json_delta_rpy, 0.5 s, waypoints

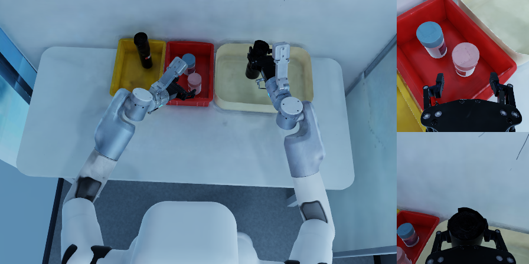R 662 -158 247, 94 28 -21, 29 -96 0, 45. L 589 79 113, 63 -45 -63, -58 -81 0, 69. Camera 26 2 1163, 35 1 -94, 7 -100 1

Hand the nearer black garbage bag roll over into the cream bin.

{"right": {"position": {"x": 4.1, "y": -60.8, "z": -7.7}, "rotation": {"roll": 0.0, "pitch": -0.1, "yaw": -4.5}, "grip": 0.00}, "left": {"position": {"x": 1.0, "y": -3.0, "z": -0.8}, "rotation": {"roll": 0.7, "pitch": 0.5, "yaw": 0.1}, "grip": 0.99}}
